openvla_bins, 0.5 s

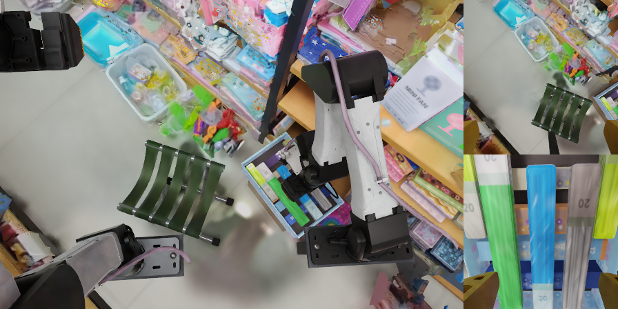R 201 79 959, -5 21 98, 82 -56 16, 72. L -266 -144 437, -4 -25 97, 100 -6 3, 94. Camera 704, 0 -28 -96

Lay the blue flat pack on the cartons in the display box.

101 95 67 130 123 129 254 128 128 128 128 128 128 255
